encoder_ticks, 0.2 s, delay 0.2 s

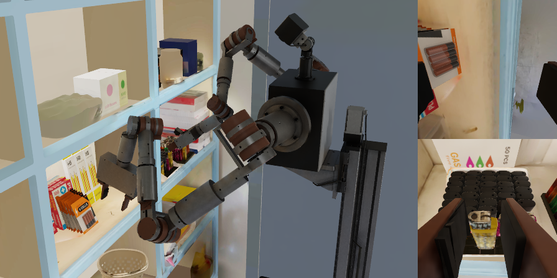R joints -139 -111 152 -95 78 75 129, 484 -37 136, 82 3 -58, 4 -100 -1, 22. L joints 43 66 -70 -114 -39 130 45, 459 439 120, 31 -2 -95, -95 3 -31, 72. Camera -332 1594 830, 35 -87 -34, -93 -37 0
462,786,3779,962,2932,2903,3515,22,2537,2797,1246,746,1600,3528,2560,72

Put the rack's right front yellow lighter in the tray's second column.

407,790,3782,982,2894,2936,3513,15,2537,2797,1246,746,1600,3528,2560,72
